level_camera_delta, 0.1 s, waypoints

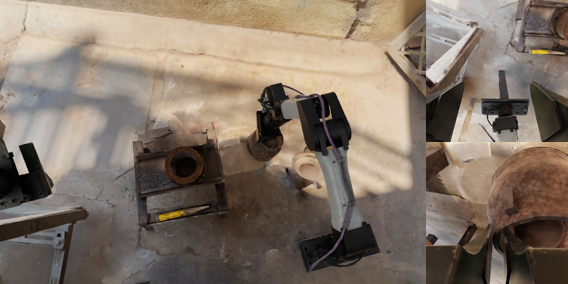R 169 1197 358, -35 94 -1, 93 35 5, 12. L -372 667 102, -10 90 43, 97 -2 25, 86. Camera 1328, 0 96 28, 100 0 0

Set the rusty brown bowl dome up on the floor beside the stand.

R489470509500500510488 L501489495504501503501
